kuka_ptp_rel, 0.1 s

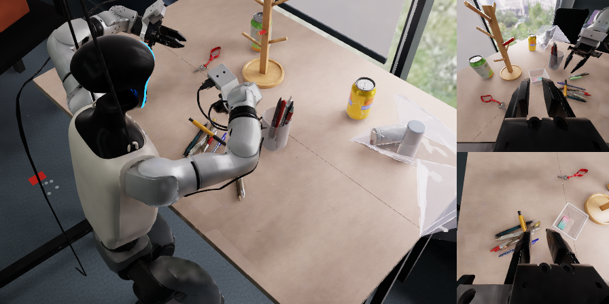R joints -91 -26 64 24 42 37 50, 315 92 117, 0 68 -73, 100 7 6, 24. L joints -50 100 -58 22 -89 -5 -58, 320 274 202, 68 -66 -32, -70 -72 0, 19. Camera -222 -687 1069, 37 52 -77, 81 -58 0

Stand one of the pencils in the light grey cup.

R: PTP_REL {A1 -0.61, A2 1.46, A3 0.85, A4 1.15, A5 -0.62, A6 -0.28, A7 1.05}
R: GRIP(25.1)
L: GRIP(19.2)
